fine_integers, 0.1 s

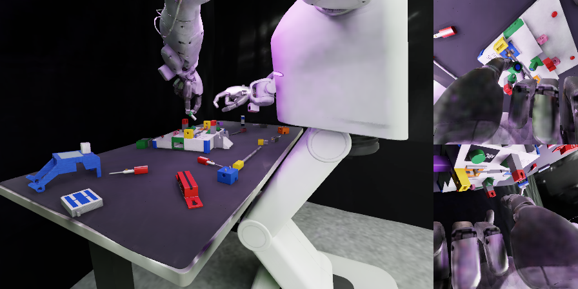R 424 -81 144, 33 70 -63, -94 18 -29, 25, tips -38 -78 198, -35 -109 197, -18 -75 99, 1 -78 90, 19 -87 80. L 459 99 143, 23 14 -96, 29 -95 -7, 15, tips -40 84 194, -40 108 195, -17 75 101, 3 76 93, 21 82 84. Camera -30 775 243, 47 -85 -26, -88 -48 0
42389,-8103,14424,-15684,16641,3966,2507,-3824,-7793,19817,-3494,-10870,19653,-1754,-7462,9888,109,-7829,9046,1940,-8664,7997,45923,9866,14256,-29777,-4261,-3791,1474,-4006,8434,19362,-3980,10765,19468,-1658,7479,10076,275,7578,9277,2056,8249,8422

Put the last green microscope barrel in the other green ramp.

42390,-8107,14417,-15681,16645,3971,2712,-3822,-7801,19814,-3489,-10858,19648,-1754,-7461,9889,109,-7829,9046,1939,-8666,7996,45576,6621,11771,-29883,-2890,-3275,0,-4010,8422,19369,-3981,10771,19471,-1660,7481,10074,278,7574,9282,2056,8250,8422
